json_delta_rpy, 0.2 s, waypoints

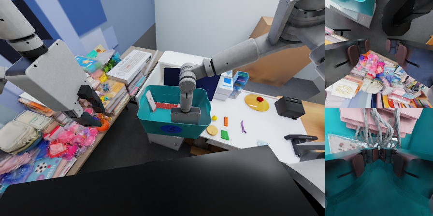R 331 -202 13, -7 -11 -99, -25 -96 13, 17. L 331 234 345, 0 1 -100, -100 5 0, 60. Base. Head -9 54. Camera 62 -10 745, 57 -8 -81, -14 -99 0

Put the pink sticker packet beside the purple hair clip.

{"right": {"position": {"x": 2.1, "y": 2.6, "z": 0.3}, "rotation": {"roll": 0.1, "pitch": -0.2, "yaw": 0.0}}, "left": {"position": {"x": -0.1, "y": 0.0, "z": 0.1}, "rotation": {"roll": 0.0, "pitch": -0.1, "yaw": 0.0}}, "head": {"pan": 0.0, "tilt": 0.1}}
